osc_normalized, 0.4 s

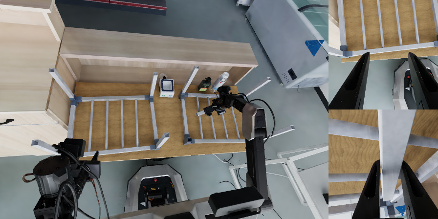R 531 -379 87, 27 -20 -94, 94 25 21, 22. L 257 318 419, 70 -10 -71, -14 -99 1, 44. Camera 161 186 947, 39 -22 -89, -14 -97 18

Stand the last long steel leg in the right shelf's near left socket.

[-0.255, -0.073, 0.019, 0.000, -0.006, -0.002, 1.00, 0.000, 0.000, 0.000, 0.000, 0.000, 0.000, 0.18]
